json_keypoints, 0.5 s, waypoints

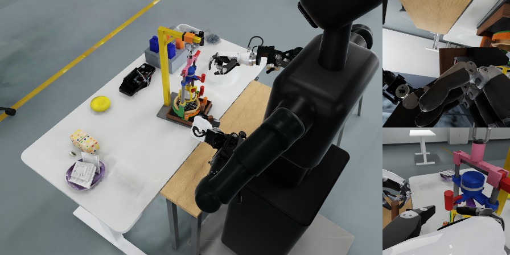R 426 -51 260, 24 95 -21, 97 -24 0, 29, tips -15 119 192, -16 175 200, -26 128 150, -48 134 143, -69 139 137. L 317 87 164, 19 -95 -24, 95 24 -20, 19, tips 57 136 191, 60 178 201, 60 135 146, 80 139 136, 101 145 128. Camera -145 775 1143, 40 -48 -78, -77 -64 0
{"right": {"points": [396.9, -164.7, 285.7, 401.7, -45.0, 260.1, 449.5, -57.0, 260.3], "thumb": [-14.8, 119.0, 191.9], "index": [-15.9, 175.0, 200.5], "middle": [-26.3, 127.5, 149.7], "ring": [-47.7, 133.9, 143.5], "little": [-68.8, 139.3, 137.3]}, "left": {"points": [295.1, 201.4, 193.1, 336.0, 91.8, 160.0, 298.9, 82.5, 167.8], "thumb": [57.3, 136.1, 190.5], "index": [60.1, 178.0, 200.5], "middle": [59.8, 135.4, 146.1], "ring": [79.7, 139.3, 136.2], "little": [100.6, 144.6, 128.3]}}

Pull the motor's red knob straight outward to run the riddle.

{"right": {"points": [413.4, -122.5, 276.6, 414.7, -1.9, 252.3, 468.4, -14.9, 253.0], "thumb": [-14.8, 119.7, 191.8], "index": [-16.0, 174.3, 200.4]}, "left": {"points": [295.1, 201.3, 193.2, 327.0, 89.5, 161.9, 307.9, 84.8, 165.9], "thumb": [57.3, 135.5, 190.7]}}
